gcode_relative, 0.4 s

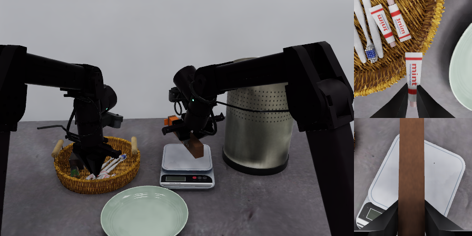R 443 -54 118, 48 15 -87, 36 -93 3, 24. L 349 187 82, -4 0 -100, -60 -80 2, 9. Camera -327 3 545, 91 -3 -42, -3 -100 0

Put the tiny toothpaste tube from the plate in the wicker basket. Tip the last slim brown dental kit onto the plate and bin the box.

T1 G91 G1 X-5.8 Y0.2 Z2.0 A-0.3 B-0.8 C5.2 S18.6
T2 G91 G1 X44.8 Y15.2 Z-0.9 A-0.2 B-0.9 C0.8 S0.0
